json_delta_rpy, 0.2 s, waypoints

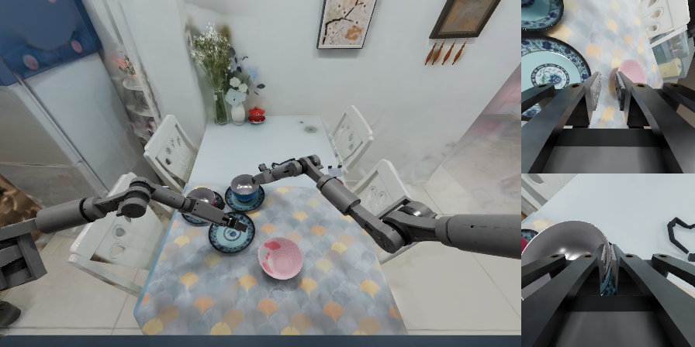R 707 24 81, 57 38 -73, 48 -87 -8, 5. L 434 73 137, 10 -68 -73, -49 -67 56, 20. Base. Camera 58 0 743, 72 1 -69, 0 -100 -1

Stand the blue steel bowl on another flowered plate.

{"right": {"position": {"x": 1.3, "y": 1.4, "z": -2.6}, "rotation": {"roll": 0.2, "pitch": -0.3, "yaw": -0.1}, "grip": 0.00}, "left": {"position": {"x": 0.1, "y": -0.1, "z": 0.1}, "grip": 0.28}}
